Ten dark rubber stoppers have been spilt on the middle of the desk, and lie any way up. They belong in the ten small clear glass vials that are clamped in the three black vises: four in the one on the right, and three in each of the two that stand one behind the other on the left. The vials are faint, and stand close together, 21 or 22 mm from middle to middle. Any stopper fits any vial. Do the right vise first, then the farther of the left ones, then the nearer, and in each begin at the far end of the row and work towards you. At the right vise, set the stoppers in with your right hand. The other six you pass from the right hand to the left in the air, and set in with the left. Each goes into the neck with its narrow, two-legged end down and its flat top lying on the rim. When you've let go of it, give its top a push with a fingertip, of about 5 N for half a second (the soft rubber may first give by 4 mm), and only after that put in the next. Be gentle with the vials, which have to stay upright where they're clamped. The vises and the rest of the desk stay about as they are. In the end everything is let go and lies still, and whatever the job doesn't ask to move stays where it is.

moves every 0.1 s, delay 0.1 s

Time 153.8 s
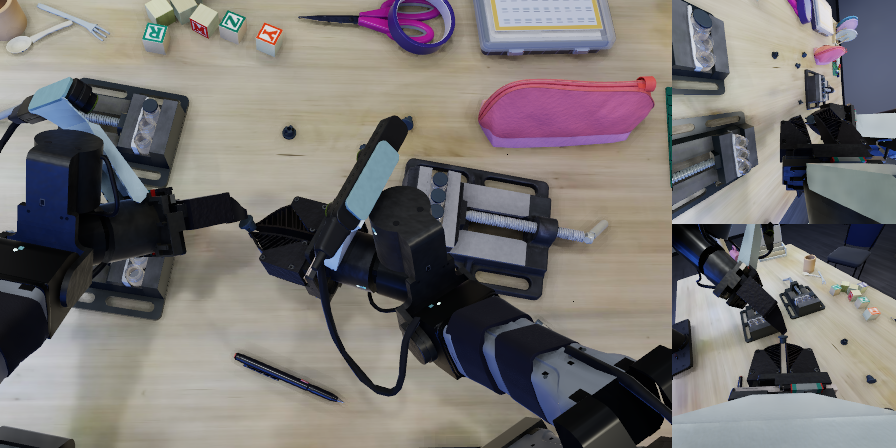C570 R487687315416540537544510589010 L483685320573555540565427481031

L505493494504502497500
L504493495504502497500
L503494498503502498500
L501496500
L500499499
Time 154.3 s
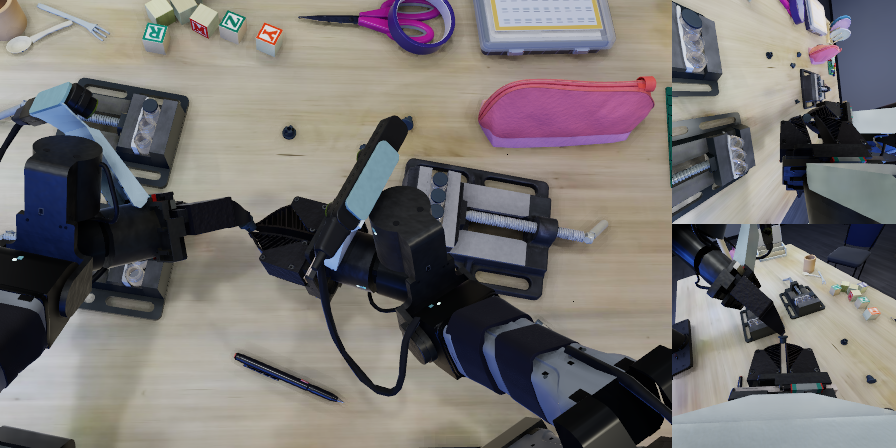C570 R487687315416540537544510589010 L484683318576552540563426477031

hold
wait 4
L502503499
L504505497499502501500
L504505498
L505505498
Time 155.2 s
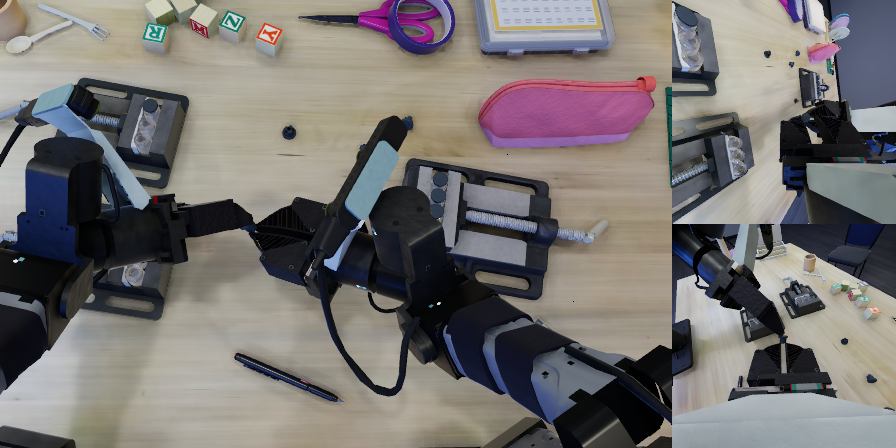C570 R487687315416540537544510589010 L485683318576552539563425477031

L506507498498502501500
L505507499498502501500
L504508500497501501500
L504509499497501502500
L504508500497501501500
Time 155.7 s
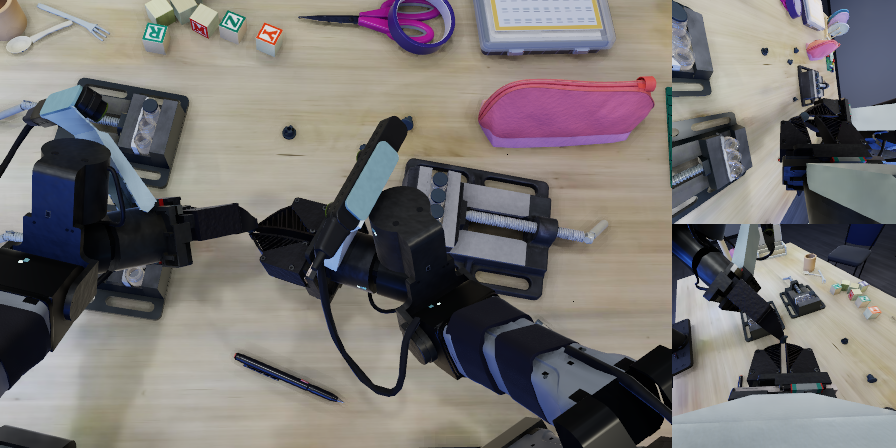C570 R487687315416540537544510589010 L487684317577552537562425476031

L502508501497501501500
L502507501
L502506501
L502505501
L502505501
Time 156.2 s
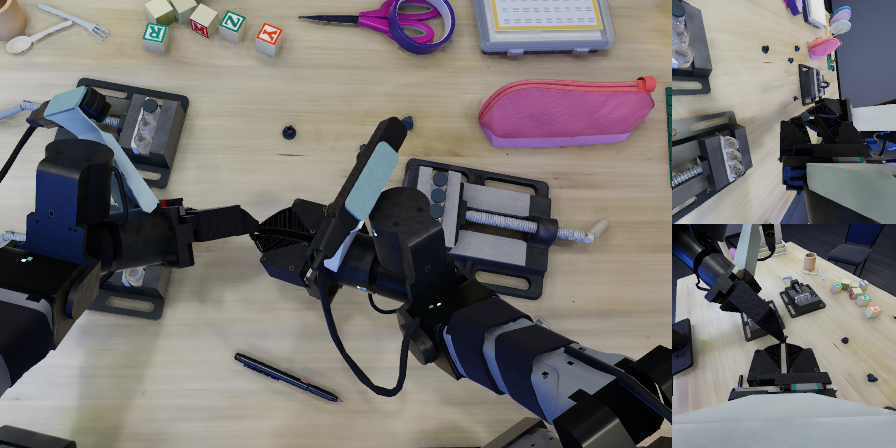C570 R487687315416540537544510589010 L487685316577553536562425477031

L502503501
L501500502
L501497502
L501497502
L501497502
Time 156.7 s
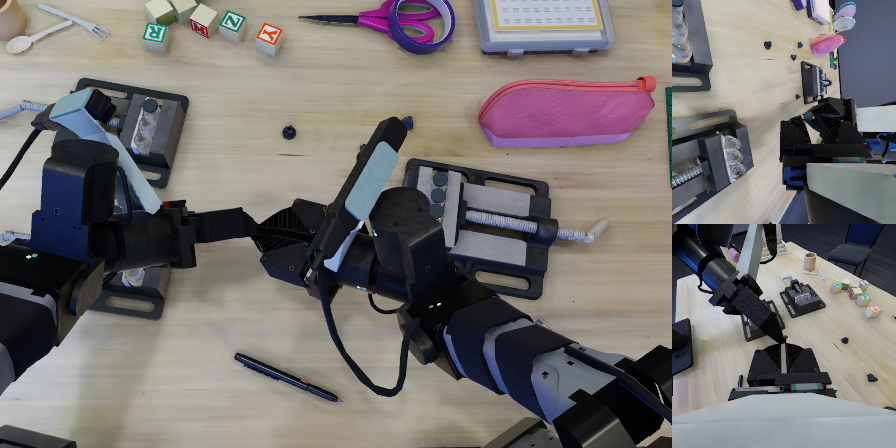C570 R487687315416540537544510589010 L487686316577554535563425478031

L501497502
L500497502
L500498501
hold
hold
hold
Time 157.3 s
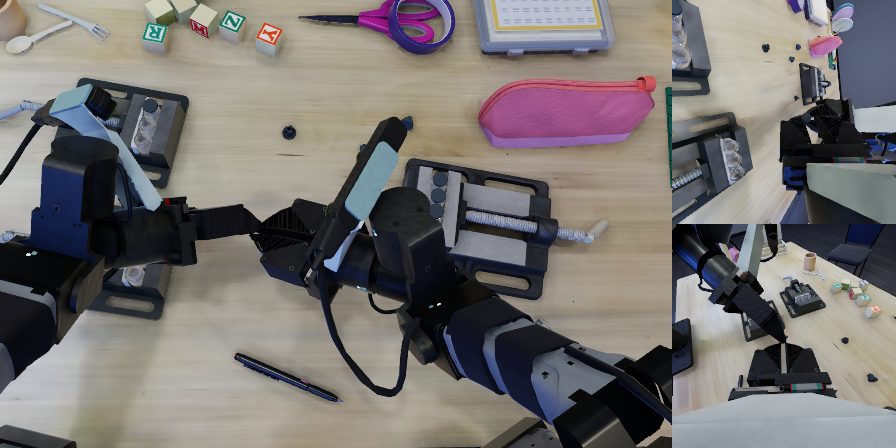C570 R487687315416540537544510589010 L487685317577553535562425477031

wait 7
L500503499
L500504498499500501500
L500504498
L500504498
L500504498
L500504498
L500504499
L499504499
L499504499
L499503499
L499503500
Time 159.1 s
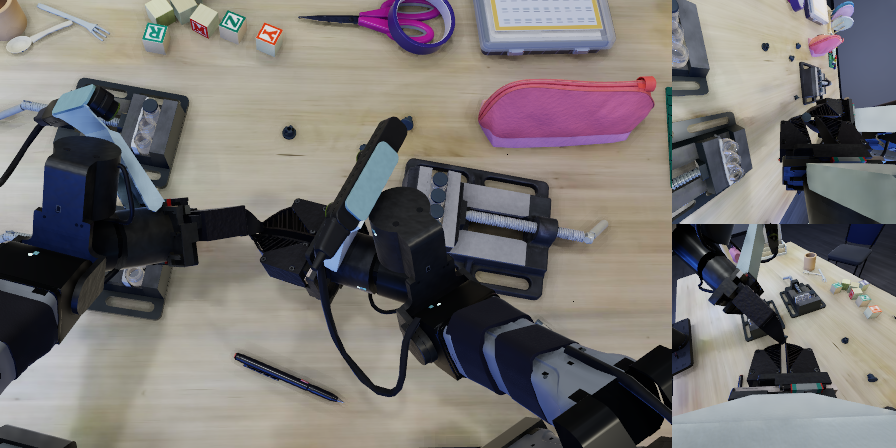C570 R487687315416540537544510589010 L488686316577554535563426477031

L498503500
L498503500
L499503500
L498502500
L498502500
L499502499
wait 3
L500501499499500500478
L500501499499500500478
L500501499499500500488
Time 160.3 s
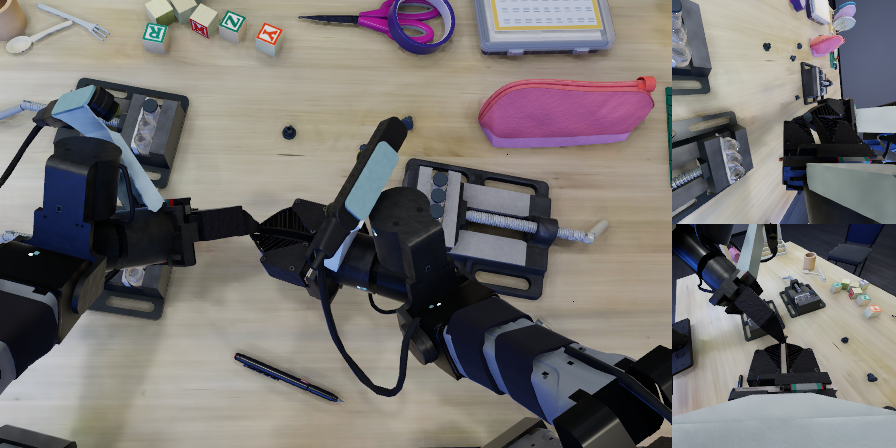C570 R488688315416540537545510589010 L487687317576555536564426478015

L502499498499501499495
L502499498499501499495
L502499498499501499495
L502499498499501499505
L502499498
L502499498
L502499498
L501500498
L501500498
L502499498
L501499498
L501499498
L501500498
L501499499
L501499498
L501499498
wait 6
R499498501
hold
hold
hold
hold
hold
R500499501500501500523
R500499501500501500523
R500499502500501500517
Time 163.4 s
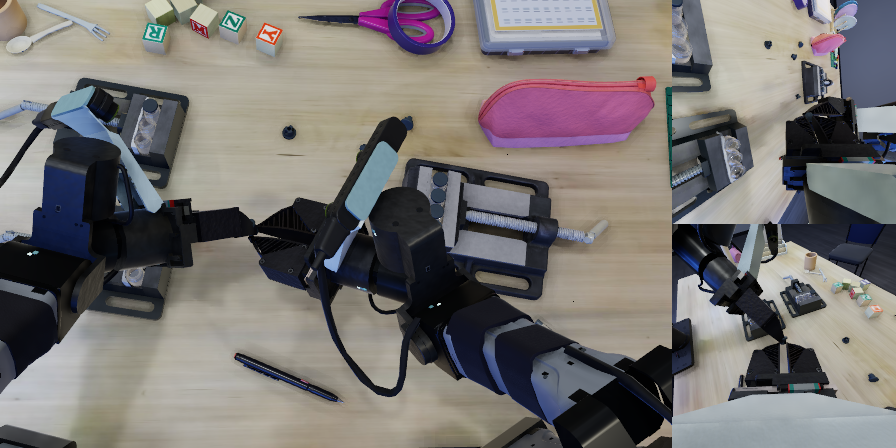C570 R487687314416540537544510589023 L488687315577554533562425478015

R502500502 L497500507503497502500
R502500502 L497500508503497502500
R502500502 L497500508503497502500
R510510494496500496505 L488499512503496505500
R518520486492499492505 L478496516503495509500
R520524483490498491500 L476496517503495510500
R532530487487499486500 L471491525507494513500
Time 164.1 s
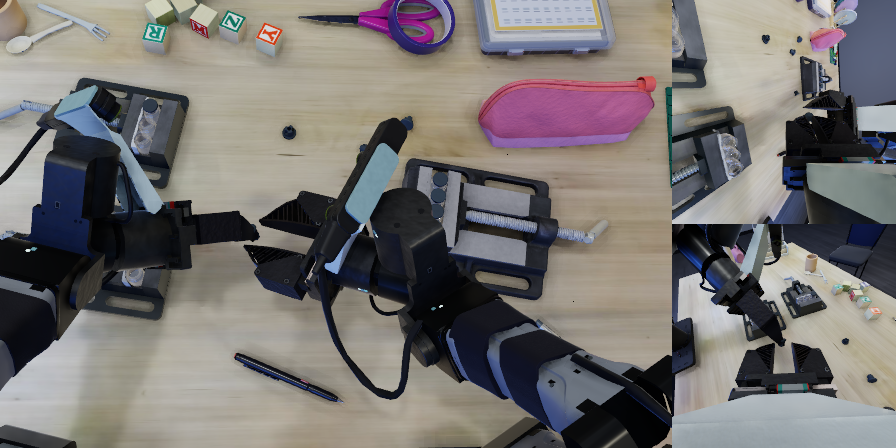C570 R488686314416541537544509590036 L486685316576556532563426479015

R542535492484500482500 L469490528510494517500
R536530492485500484500 L474492525509494515500
R532522498485499482500 L471493529511493517500
R532520502484498479500 L467495531511492519500
R527519501485499482500 L470496528509493516500
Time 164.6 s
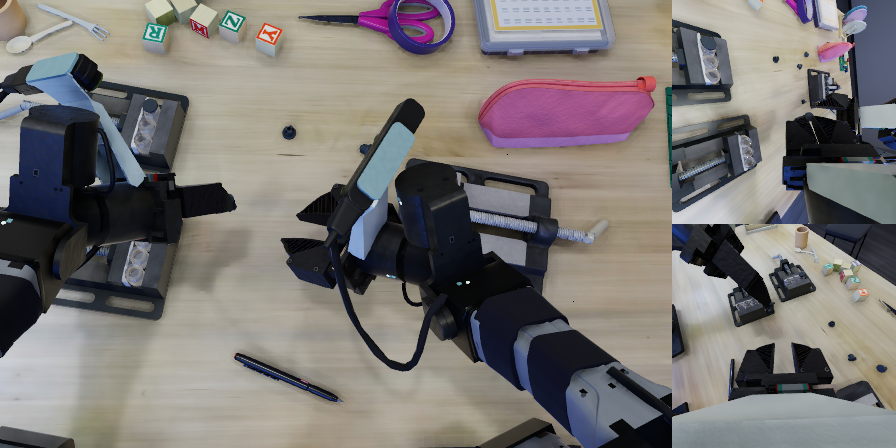C570 R499687319426556537548506588036 L479681323567563540574437476015

R530527503482500479500 L469495533511492517500
R533538501478501474500 L467497535511492519500
R538538511476502471500 L462497540512491521500
R540533515477502469500 L459495545514490523500
R541534512476502469500 L458496546515490523500
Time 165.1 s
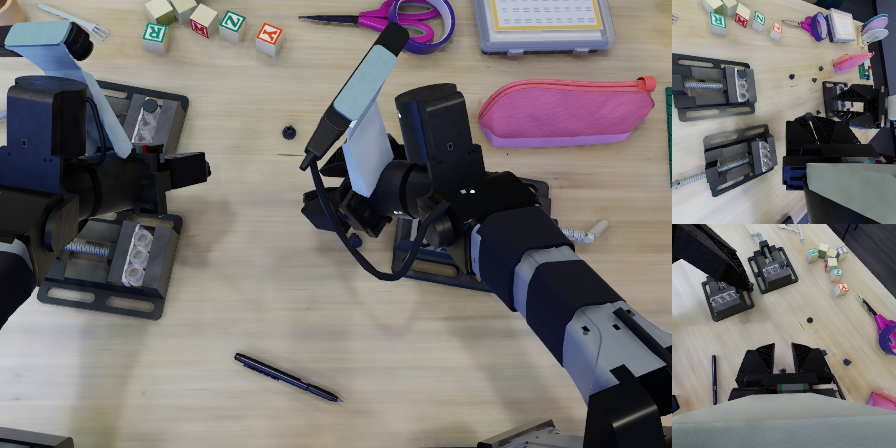C570 R505686334442574534551500586036 L472679333553568550584453474015

R542537507475502468500 L459498546515489524500
R542540504474503467500 L458498548516489524500
R543540503473503467500 L458494552519489523500
R540541505474503469500 L461493554521489522500
R537541504476503471500 L463493553521489521500
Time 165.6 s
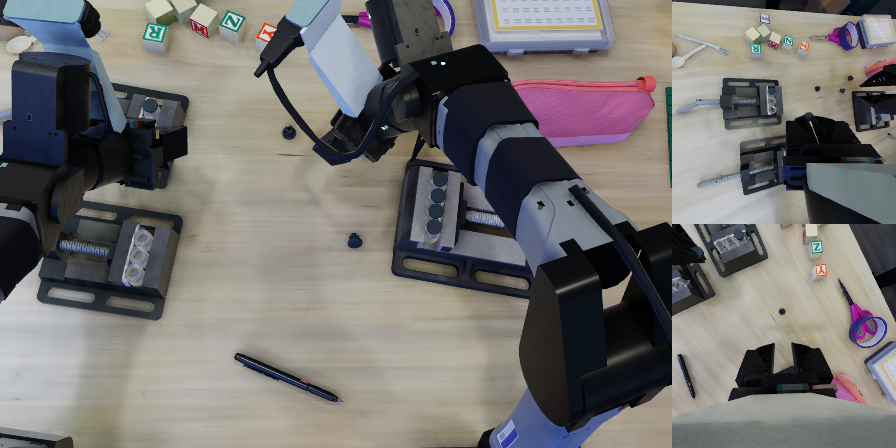C570 R512689351470591527554493584036 L462683343533573560594476477015

R532538492478502476500 L468490545519491517500
R528541486479501480500 L473496537516492515500
R524541482480501483500 L477500530514493513500
R520541485481501485500 L479506525511493511500
R519540483482501486500 L480510519509494510500
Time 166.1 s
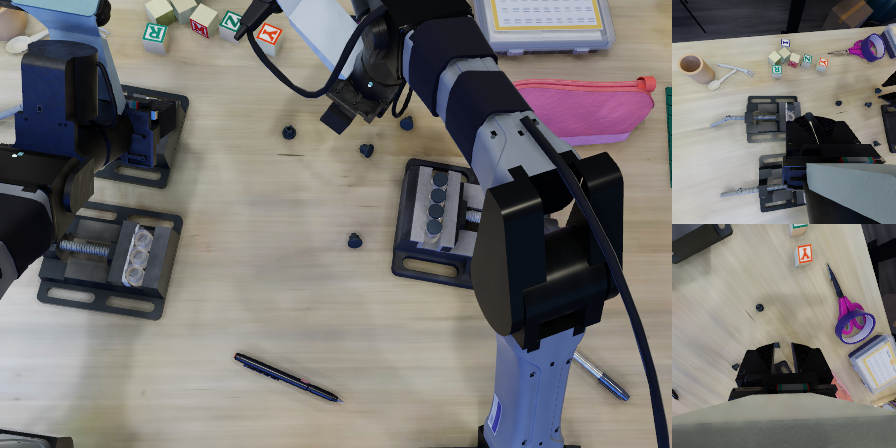C570 R517696361487597522555489583036 L457685353521569569598491480015

R517536478483500488500 L483511514507495509500
R515531473483500490500 L485509511506495508500
R513528472484500491500 L486507510505495507500
R511528472484500492500 L486507508505495506500
R511529472484500492500 L486508507504496506500
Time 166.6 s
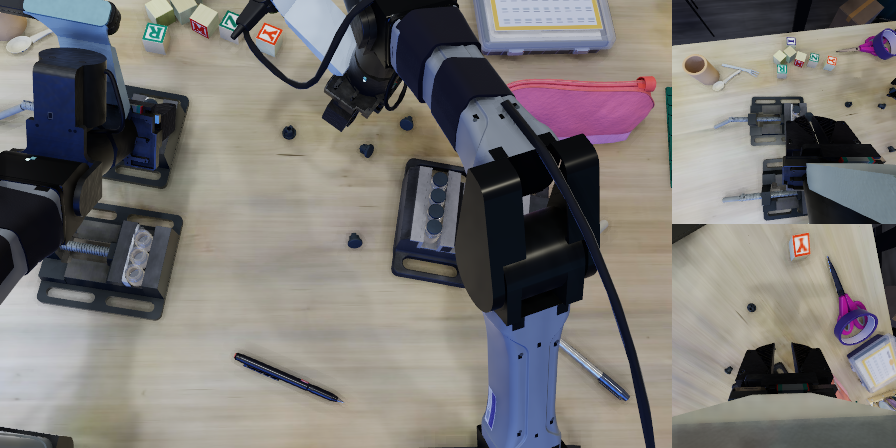C570 R518699362492598520555488583036 L456689354518569570598494481015

R511530472484500493500 L486510507504496506500
R511529472484500493500 L487509507504496506500
R511527472485500493500 L487506507504496506500
R512526472485500493500 L487502508505496506500
R511525472485500493500 L487500509505496506500
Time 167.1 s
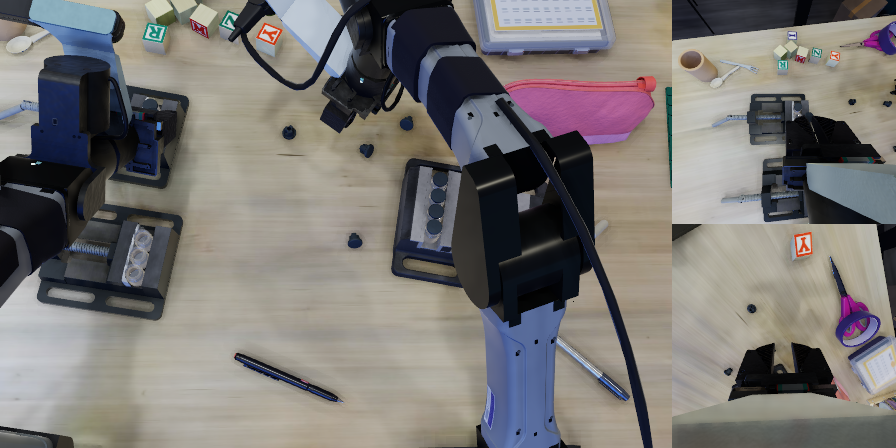C570 R517700362492598519555488583036 L455692353517570569598495481015

R512525472485500493500 L487500509505496505500
R511525472485500493500 L487501508504496505500
R511522473486500494500 L488501507504496504500
R509515477489500496500 L491499505503497503500
R507506483492500497500 L494498504502498502500
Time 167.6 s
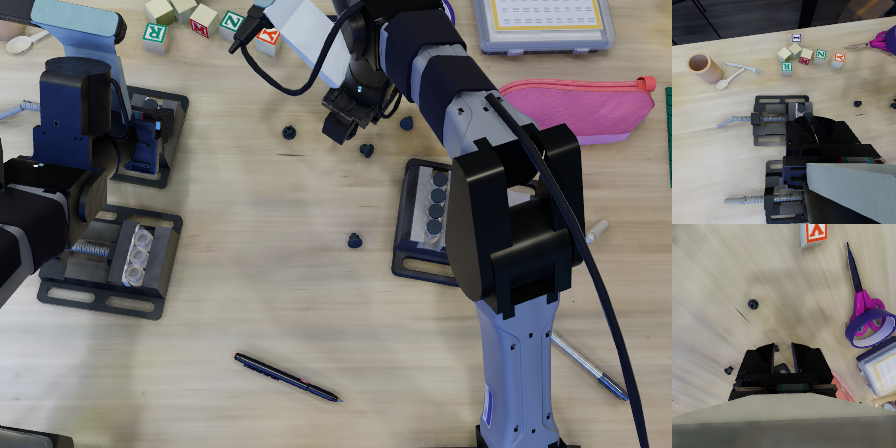C570 R519706359496599512554492584036 L454693354513569571598499483015

R505502487495500498500 L497498502
R504502491496500499500
R502501495
R501501497
hold
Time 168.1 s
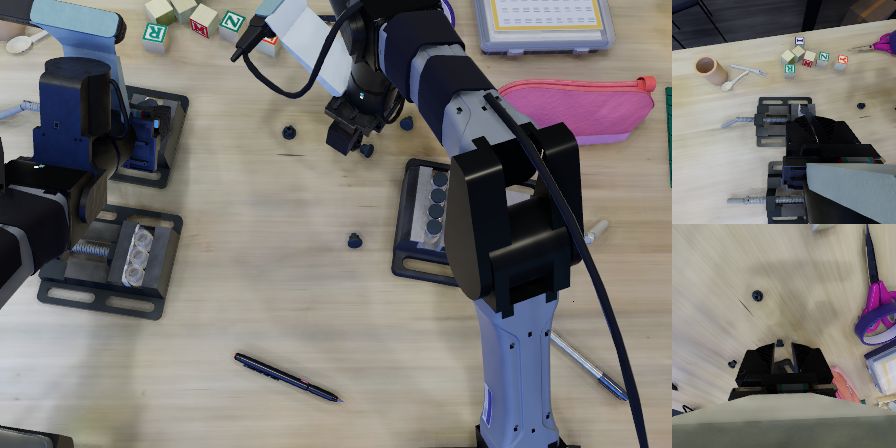C570 R520706356498600506554496584036 L453692355511568572599501484015

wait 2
L500503499
L499505499499499500500
L498507499498499500500
L497509499
L497508499498499500500
L498507499
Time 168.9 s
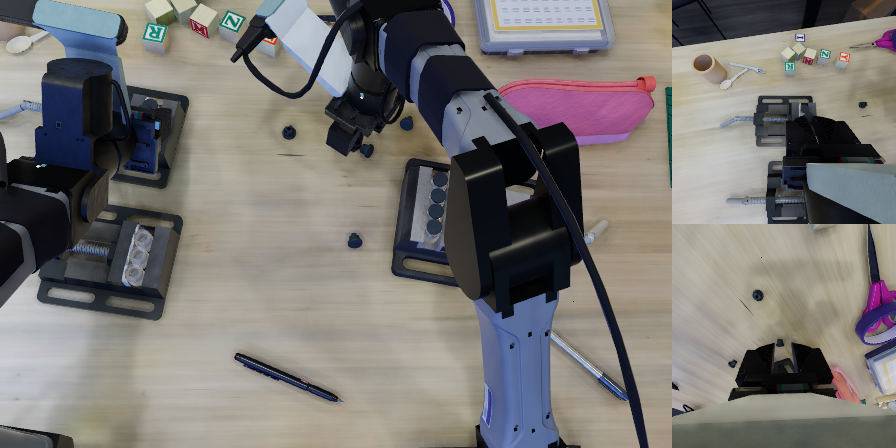C570 R520706355498600506554496584036 L452694355511569571599501484015

L498504499
L498503499
L498502500
L498502500
L498502499
L498502499
L498501500
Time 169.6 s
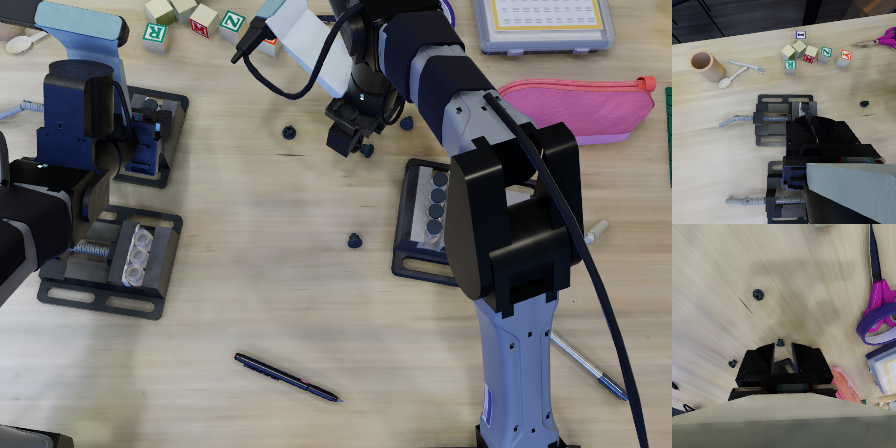C570 R520707355499600506554496584036 L452695355511570571599501484015

hold
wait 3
L500502500499500500500
L500504500
L500506499498500500500
L500506499
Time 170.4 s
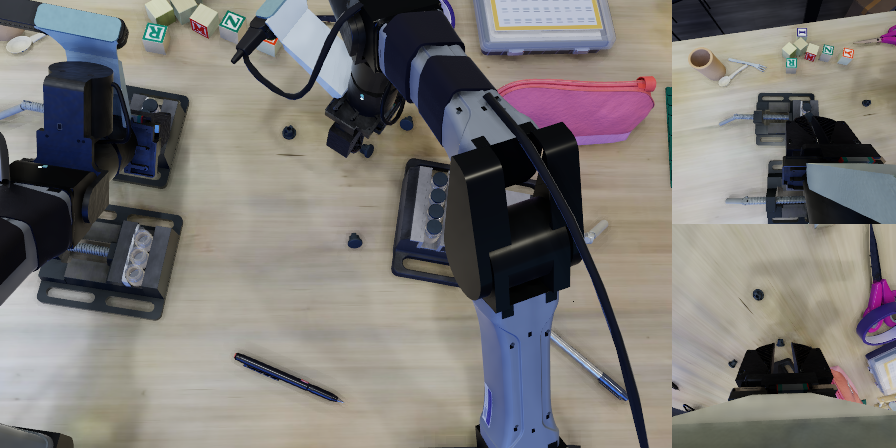C570 R520707355499600506554496584036 L452696355510571570599501484015

L500505499498500500500
L500504499
L500503500
hold
hold
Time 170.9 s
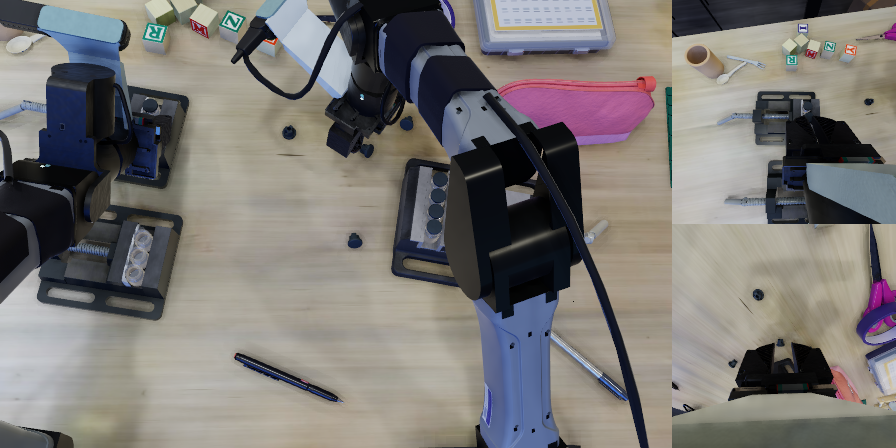C570 R520707355499600506554496584036 L452698355510572569599501484015

hold
hold
R500505499499500499500 L500500499499500500517
R500510497498500499500 L500500499499500500517
R501512496497500499500 L500496500500500499511
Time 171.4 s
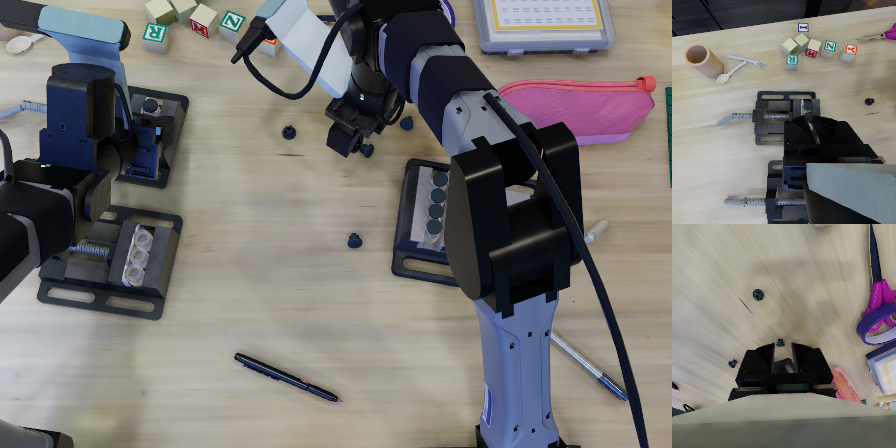C570 R521707355499600505554496584036 L452698355510572569599501485031

R501514496497500499500 L501492500501500499500
R500513497497500499500 L501489501
R500513497497500499500 L502487501503500499500
R500511498 L502485501503501499500
R500512499497500499500 L502487501
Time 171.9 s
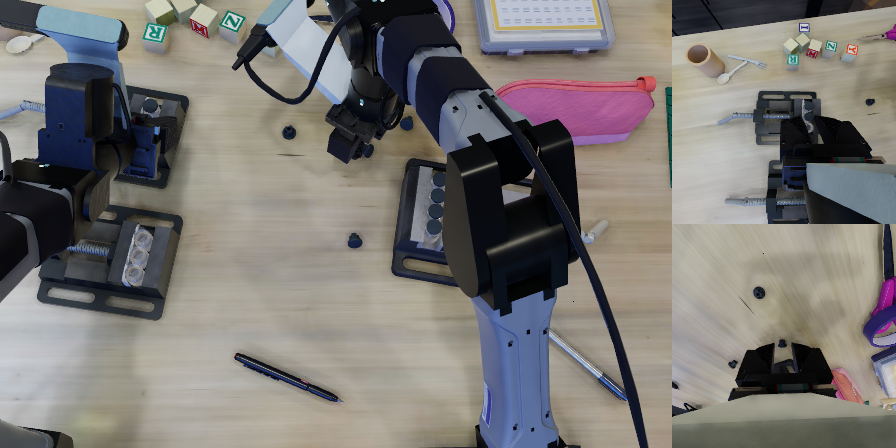C570 R521710354500600503554498584036 L451698355510572569599501485031

R500513499497500499500 L502488501
R499512500 L503488500
R499507502 L503488501
R498503503 L503488501
R498502504 L503488501
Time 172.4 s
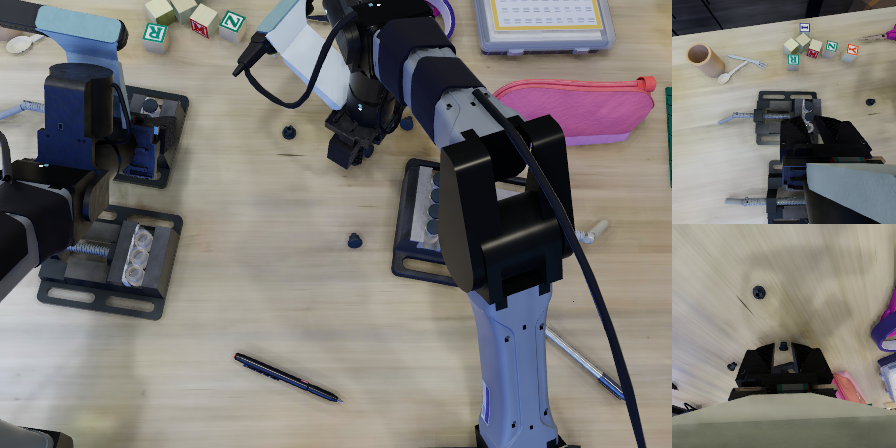C570 R521713353501600500554500584036 L451698355510572569599501485031

R498502503 L503488501
R498502503 L503488501
R498501504 L503490500
R498501503 L502493500
R498499503 L502498499
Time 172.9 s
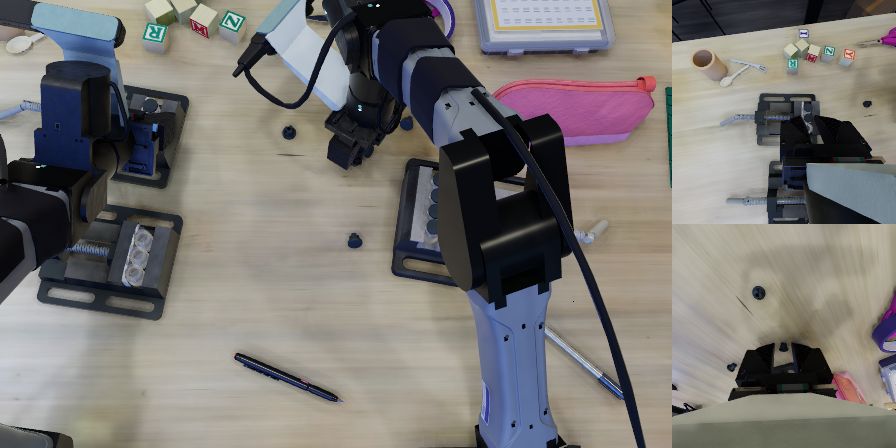C570 R521713353501600500554500584036 L451695355510570571599501485031

R499499502 L502501499
R499500502 L501502499
hold
L501502499
L501502499
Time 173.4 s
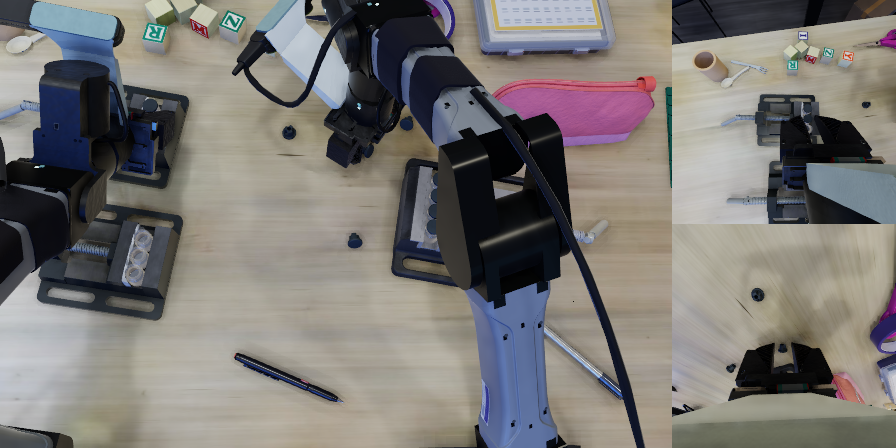C570 R521713354501600500554499584036 L451695355510569571599501485031

L501502499
hold
L501502499
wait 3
R499500500500500500465 L495501500499498500500
R500500500500500500465 L490500501499497500500
R500500500500500500486 L486501502499496501500
R501500499500500499491 L483502503499495501500
R501500499500500499491 L488506502498497501500
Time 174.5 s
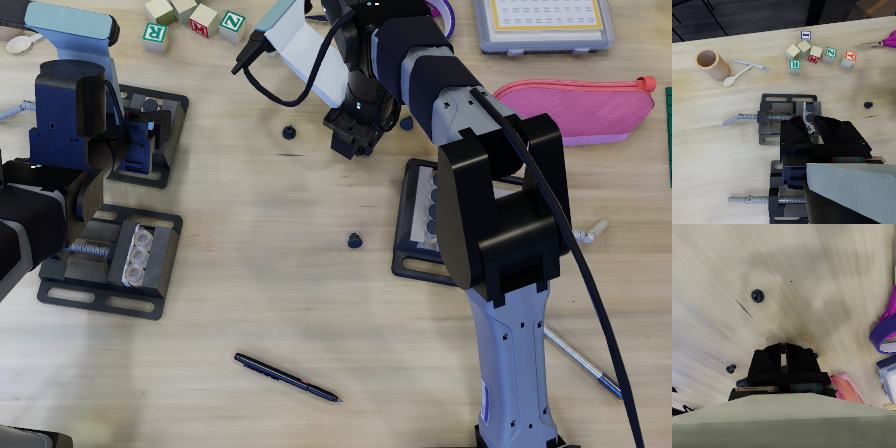C570 R521713354500600501554499584011 L449695355509570571599501487031

R501500499500500499491 L493510502497498501500
L496510501497499501500
L497513501496499501500
L497515501495499501500
L497517499494499501500
L497516497494499501500
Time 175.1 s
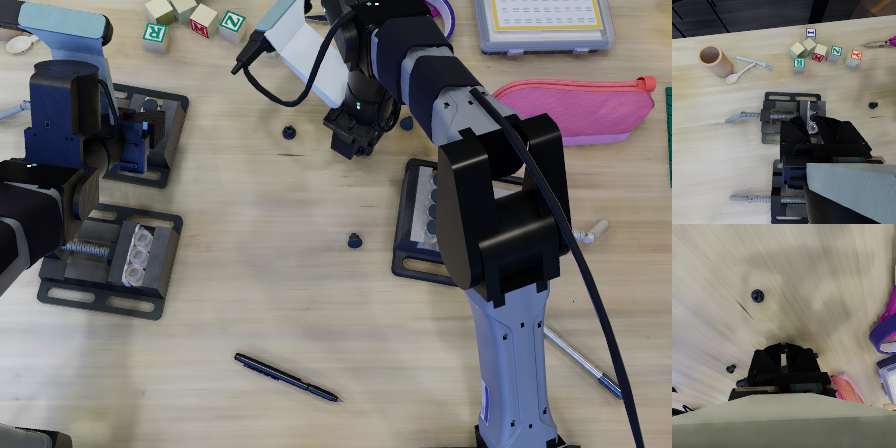C570 R521713354500600501554499584011 L448697355508571570599501488031

L497514497494499501500
L497514497494499501500
L497513498495499501500
L497511499495499501500
L497510499496499501500
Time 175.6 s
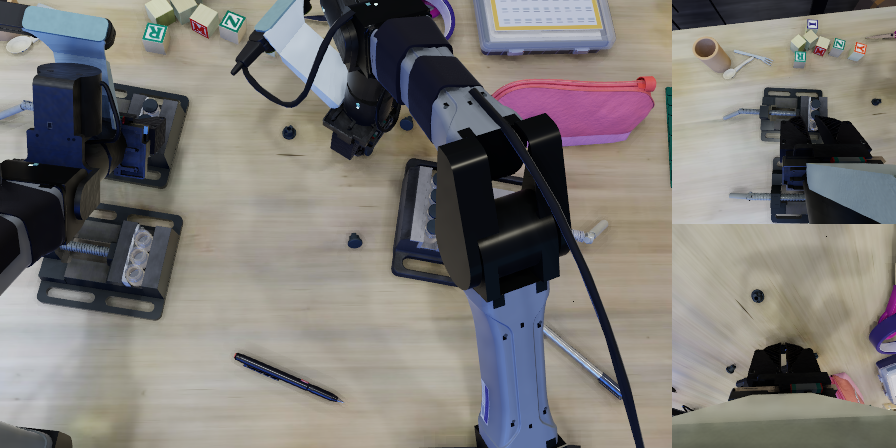C570 R521713354501600501554499584011 L448698354508573568599501488031

L497510499496499501500
L497510499496499501500
L497510500496499501500
L497509499496499501500
L497509499497499501500
L498509498497499500500
L498509497
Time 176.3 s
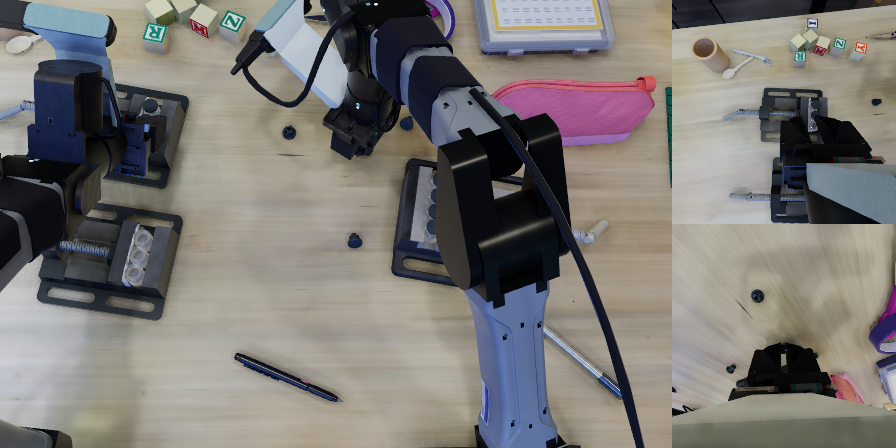C570 R521713354501600501554499584011 L448699354508574567599500488031

L498509498
R495488492497503504491 L497512493495499501500
R489477486493506507491 L497516489493499501500
R485466484491512512491 L497516489493499501500
R479457485491516517491 L497516489493499501500
R477455486490519520491 L498502500500499500500
R476453485489521521491 L499488510507499499500
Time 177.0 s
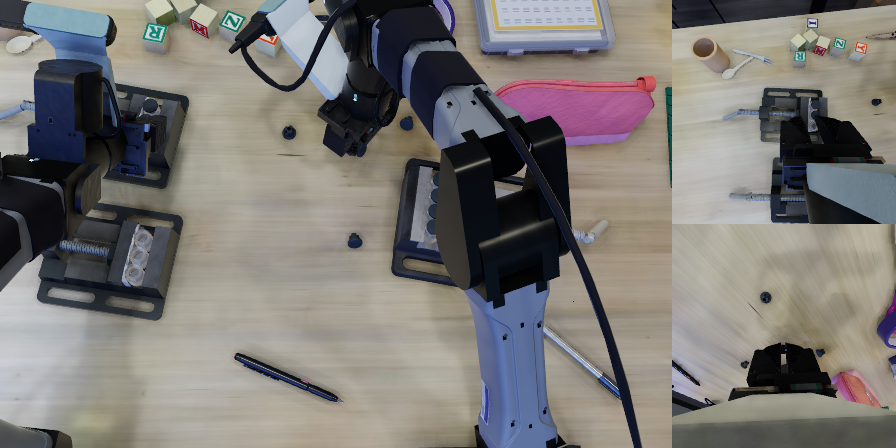C570 R516708350491599493563511577011 L448699354508574567599500488031

R475449486488522521491 L500477513511499499500
R476447487488523522491 L500467515514500499500
R475448486487523522491 L500458513516500498500
R475449485486522521491 L499451511517499498500
R473447485486522521491 L505445504519500502500
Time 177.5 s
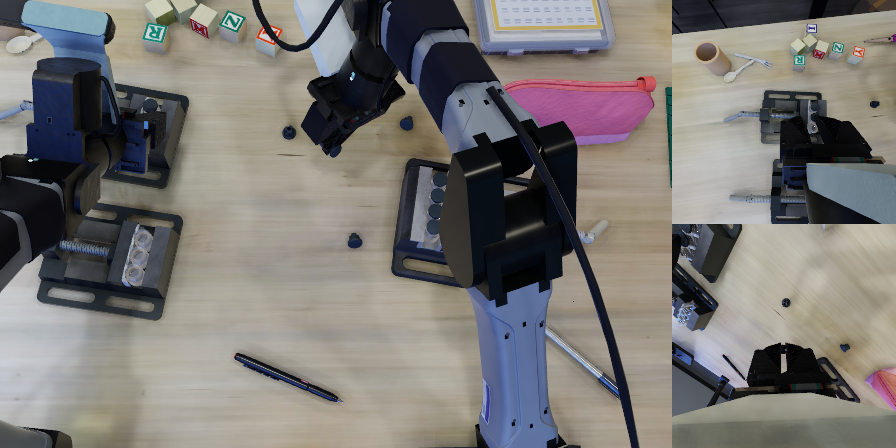C570 R507698346470594483576535555011 L448695356508571570599501488031

R471445487486521522491 L511446496519501505500
R471446485485521522491 L516455487520504510500
R470444486484520522491 L521463481520507514500
R469444485484519522491 L519467479522508517500
R469444484484519522491 L517465481524508518500
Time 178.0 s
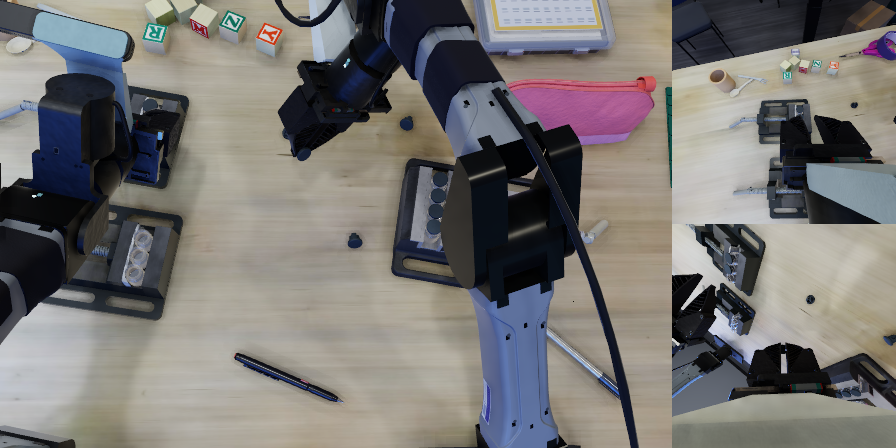C570 R497689341449582475578556527011 L456684349509560579597512479031

R468447482484518521491 L517461482526507518500
R469451481483516520491 L517458483528506518500
R470459480485514518491 L517456483529506516500
R469465476487511517491 L516456482530505515500
R474470472490508514491 L516455481531503513500
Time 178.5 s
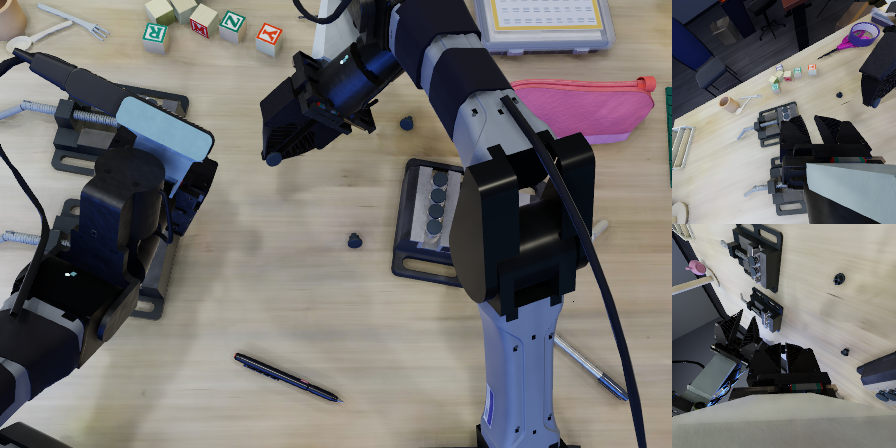C570 R489682333434568469573569496011 L467679339512545589587538469031

R479470476494505512491 L517454480532503512500
R485469488499503511491 L516451479533501509500
R489471497502502510491 L514448478534500507500
R492474501503502509491 L513449476534499504500
R494475500503501508491 L511452475533498503500
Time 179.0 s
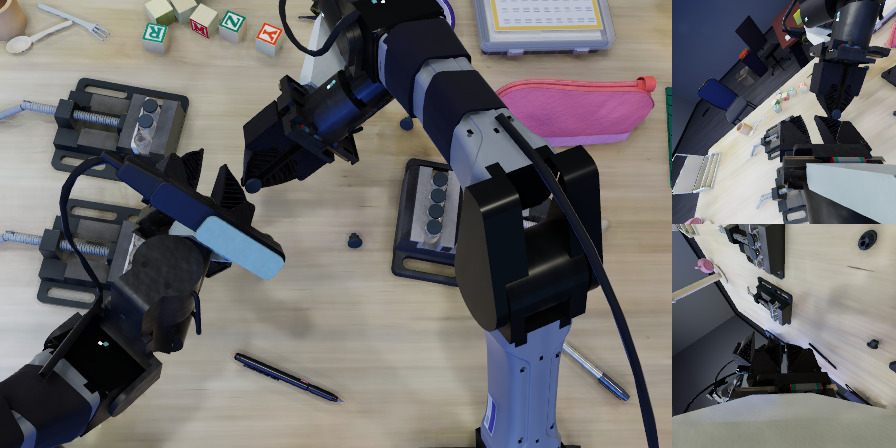C570 R486681327430564467570570487011 L479673329518524595575559471031

R494475499503501508491 L512463477527499501500
R494474499504500509491 L511473480521499500500
R495477499503500508491 L506477484517498498500
R497485500502500505491 L503479486514498497500
R499495501 L497480490511497496500
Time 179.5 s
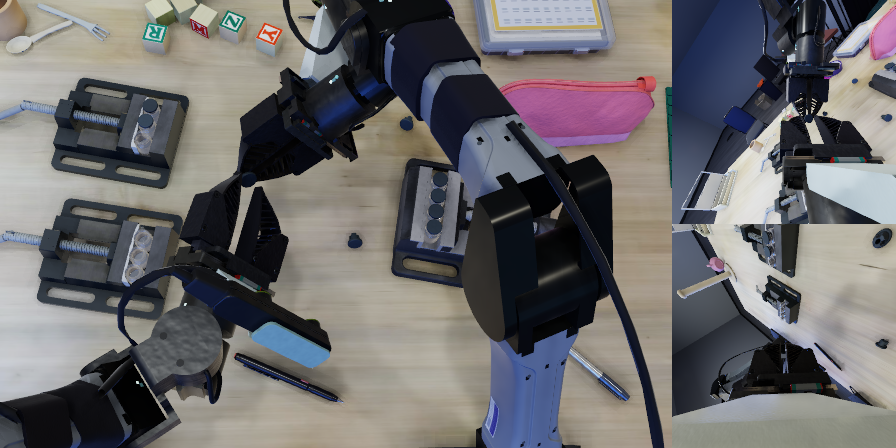C570 R484674326426560469565575489011 L490669321524504597566572480031

L493485495508497496500
R501502502 L490491498506496497500
R501502502 L491498499504497499500
R501502501 L491500499503497499500
R500502501 L491498499504497499500
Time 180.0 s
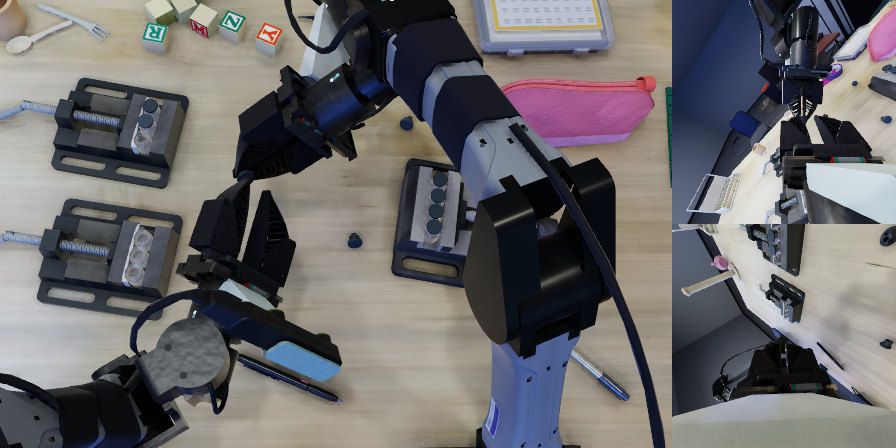C570 R484674326426559469565575488011 L491670321524501597565574483031

R500502501 L492498499504497498500
R500502501 L492499499503497499500
R501502501 L491494498504497497500
R500502501 L491491498504497496500
R500502501 L490490497504497496500
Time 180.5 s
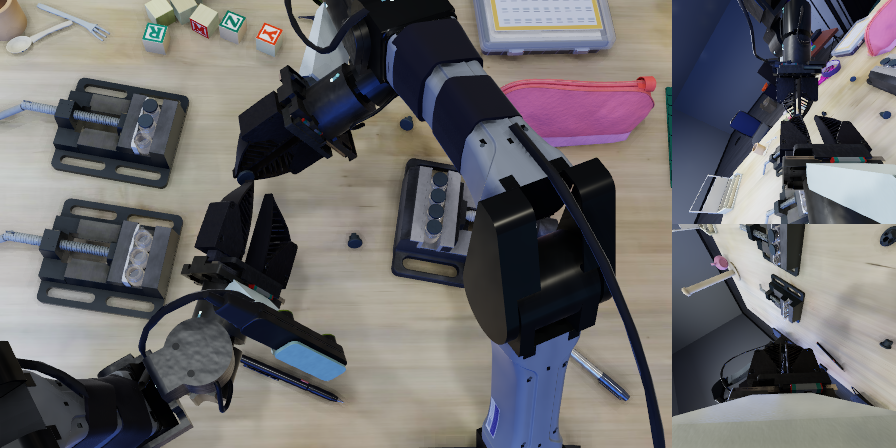C570 R484674326426559469565575489011 L491672321524502597563576483031

R500502501 L490490497503497497500
R501502501 L490490497503497497500
R500502501 L490491498503497497500
R500502501 L491490498503498496500
L494489499503499496500
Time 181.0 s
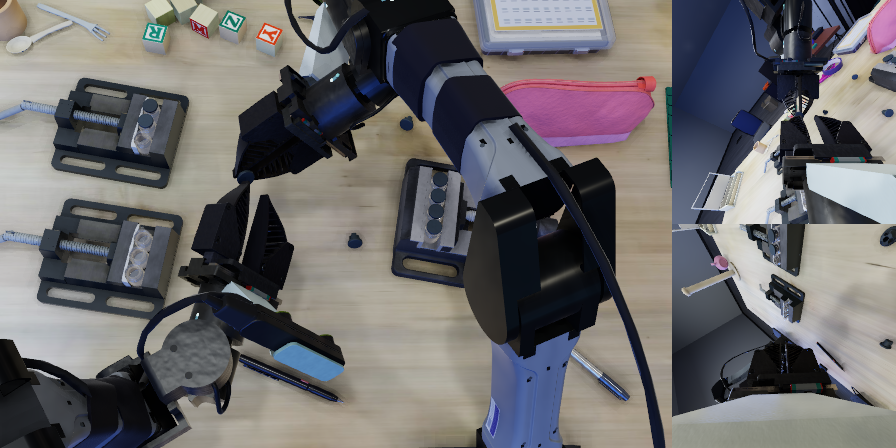C570 R484674326426559469565575489011 L490673321522502597563576484031

R501502501 L497489499503499496500
L499493499502500497500
L500498500
hold
L501502500
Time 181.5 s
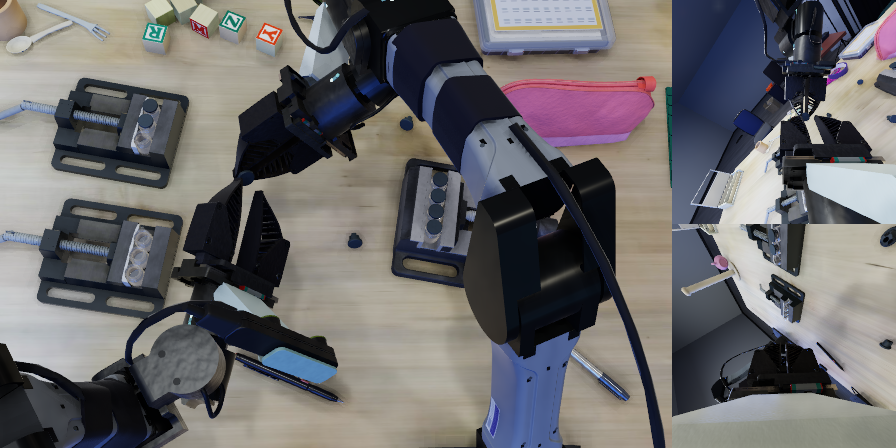C570 R484674326426559469565575489011 L489669320522498598566574487031

L501502500
L501502499
L501502500
L501502500
L502502500
L502502500
L502502500
L501502500
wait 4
L499503503499499501500
L498504506499498502500
L498504506
L499505507499498502500
L500506508499498502500
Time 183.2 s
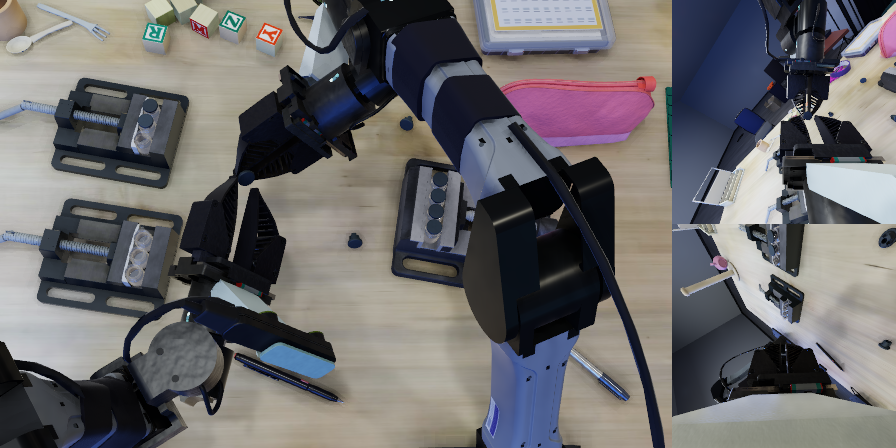C570 R484674326426560469565575489011 L487670321520498598566574488031

L501504507
L501501507500498501500
L502499508
L503498507
L504496506
